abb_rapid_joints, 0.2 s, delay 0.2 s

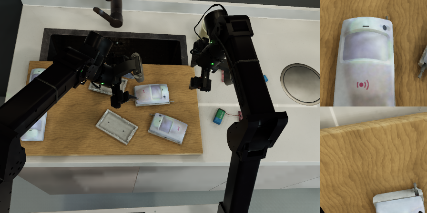R joints 4 125 127 -87 -12 106, 432 -223 104, 3 23 -97, -99 17 0, 78. L joints -30 122 105 -43 34 45, 398 -42 88, 6 -70 -72, -100 -9 1, 70. Camera -5 -6 862, 40 -14 -91, -5 -99 12
T_ROB_R: MoveAbsJ [3.7,125.0,127.2,-87.1,-11.7,105.7], vmax, fine, tool0;
T_ROB_R: g_MoveTo 78.5;
T_ROB_L: MoveAbsJ [-30.0,122.1,104.7,-42.9,34.5,45.4], vmax, fine, tool0;
T_ROB_L: g_MoveTo 69.7;

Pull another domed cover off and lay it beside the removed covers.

T_ROB_R: MoveAbsJ [11.3,125.5,129.5,-89.1,-9.4,103.5], vmax, fine, tool0;
T_ROB_R: g_MoveTo 79.4;
T_ROB_L: g_MoveTo 69.3;
